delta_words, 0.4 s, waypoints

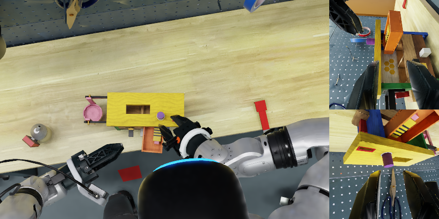R 7 872 119, -50 71 49, -80 -17 -57, 26. L -97 934 75, 86 6 50, -2 100 -9, 33. Camera 1029, 0 99 17, 100 0 0

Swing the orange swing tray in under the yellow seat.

R right 4 up 4 near 4 tipnear 12 cw 8 tipleft 12 close 9 L left 54 up 4 tipnear 14 ccw 12 tipleft 2 open 5
